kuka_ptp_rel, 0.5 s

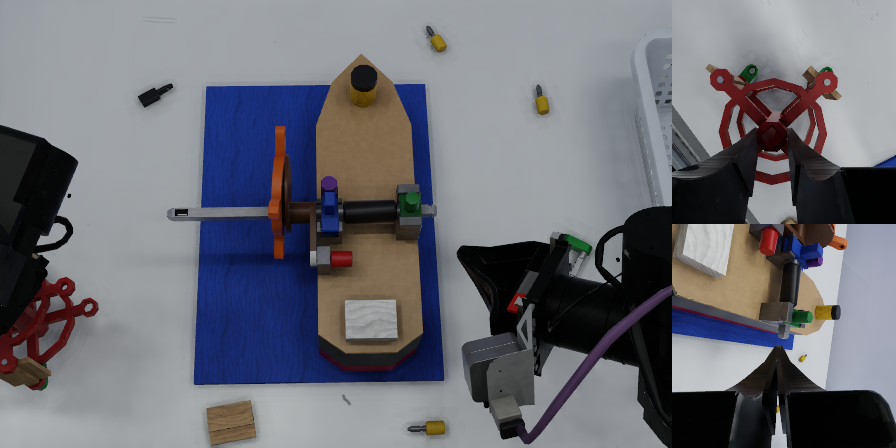R joints 20 57 29 -5 -43 -89, 256 -114 149, 33 85 -40, 54 18 83, 0. L joints -17 71 55 -66 -34 -75, 221 306 123, 27 49 -83, 87 -49 -1, 22. Camera 4 4 860, 37 0 -93, 2 -100 1

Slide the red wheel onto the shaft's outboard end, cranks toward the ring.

L: PTP_REL {A1 15.14, A2 -5.22, A3 -1.11, A4 4.05, A5 22.99, A6 7.77}
L: GRIP(0.0)
